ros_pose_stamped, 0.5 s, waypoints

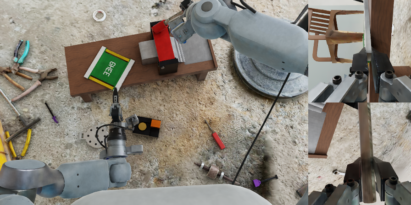R 682 -128 325, 61 7 -79, 63 55 54, 15. L 482 127 144, 100 1 -1, -1 0 -100, 6. Camera 104 7 1197, 29 -2 -96, -5 -100 0
right_pose: {position: {x: 0.6823, y: -0.1281, z: 0.3247}, orientation: {x: 0.437, y: 0.838, z: 0.184, w: 0.270}}
right_gripper: {position: 0.0150}
left_pose: {position: {x: 0.4823, y: 0.1273, z: 0.1438}, orientation: {x: -0.504, y: 0.499, z: -0.497, w: 0.500}}
left_gripper: {position: 0.0058}

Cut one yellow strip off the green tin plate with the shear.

right_pose: {position: {x: 0.6813, y: -0.1272, z: 0.3248}, orientation: {x: 0.436, y: 0.839, z: 0.184, w: 0.268}}
right_gripper: {position: 0.0000}
left_pose: {position: {x: 0.4734, y: 0.1478, z: 0.1438}, orientation: {x: -0.433, y: 0.559, z: -0.560, w: 0.432}}
left_gripper: {position: 0.0000}
